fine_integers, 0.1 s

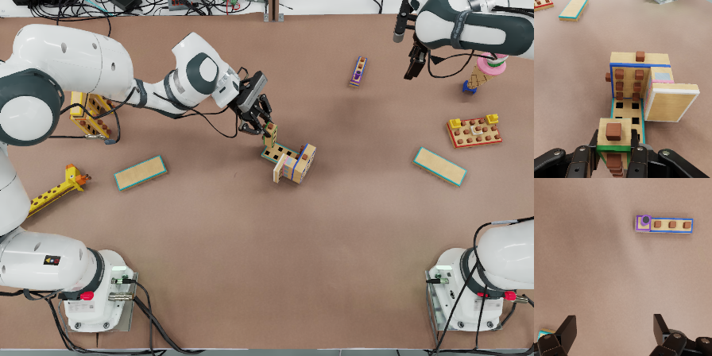R 577 -395 202, 0 0 -100, 95 -30 0, 82. L 415 27 116, -35 -62 -71, -88 47 3, 32. Camera -89 23 1038, 35 1 -94, 0 -100 -1
57659,-39490,20218,-25350,-18555,4,8219,41532,2750,11610,12555,-20571,4900,3214

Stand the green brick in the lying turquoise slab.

57670,-39484,20209,-25354,-18553,-4,8184,41521,2279,11355,12469,-20726,5109,0
